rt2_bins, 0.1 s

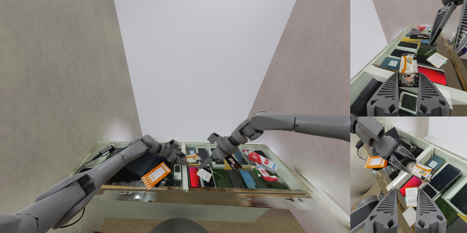R 447 -150 88, 8 47 -88, 69 -66 -29, 69. L 535 -45 18, 19 -72 -67, -97 -24 -1, 68. Base. Camera 46 26 662, 87 0 -50, 0 -100 0

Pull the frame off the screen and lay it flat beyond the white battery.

0 128 128 128 128 128 128 106 128 128 128 128 129 129 196 128 128 128
